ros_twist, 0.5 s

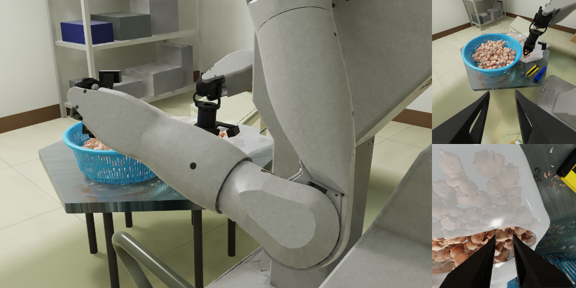R 463 -100 33, 8 3 -100, -32 95 1, 31. L 358 290 240, 55 -65 -53, -76 -65 0, 46. Camera -439 855 571, 62 -69 -36, -75 -66 -1

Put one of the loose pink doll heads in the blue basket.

right_twist: {linear: {x: 0.003, y: 0.001, z: 0.003}, angular: {x: 0.00, y: 0.00, z: 0.00}}
right_gripper: {position: 0.018}
left_twist: {linear: {x: 0.000, y: 0.000, z: 0.000}, angular: {x: 0.00, y: 0.00, z: 0.00}}
left_gripper: {position: 0.047}
